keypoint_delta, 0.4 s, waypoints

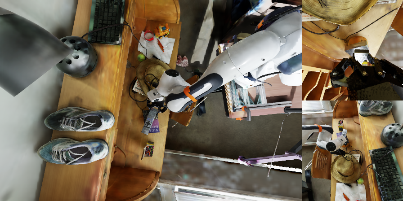R 18 834 -27, -25 78 -57, 92 2 -39, 49. Camera 944, 0 100 6, 100 0 0

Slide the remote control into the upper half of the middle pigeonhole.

R522387540516522557425520566
